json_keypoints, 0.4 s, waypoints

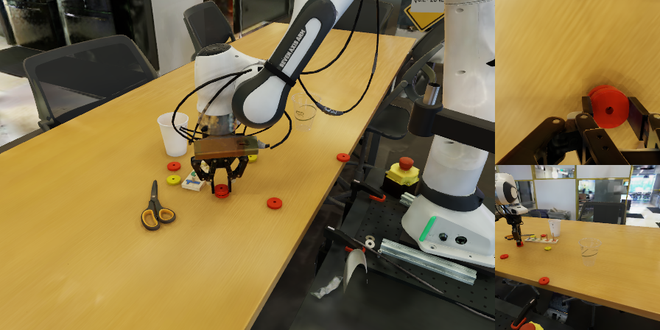R 480 208 23, 0 0 -100, 77 64 0, 37. Camera 29 830 587, 43 -72 -54, -86 -52 0
{"arm": {"points": [479.9, 208.1, 143.4, 457.6, 189.4, 23.5, 501.7, 226.1, 23.3]}}

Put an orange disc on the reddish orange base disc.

{"arm": {"points": [480.0, 207.6, 143.3, 450.7, 183.0, 23.5, 508.7, 231.3, 23.1]}}
